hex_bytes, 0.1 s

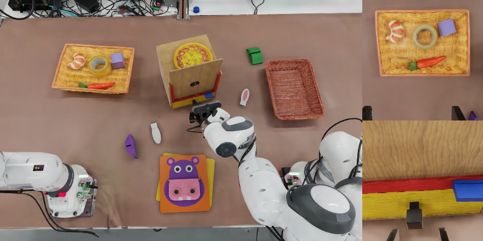R 82 962 423, -20 65 73, 97 0 26, 44. L -481 512 605, -1 100 2, 100 1 -10, 84. Camera 1034, -1 94 35, 100 1 0

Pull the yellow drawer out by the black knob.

8037FC83E8017FC7F0782800800800800800800018
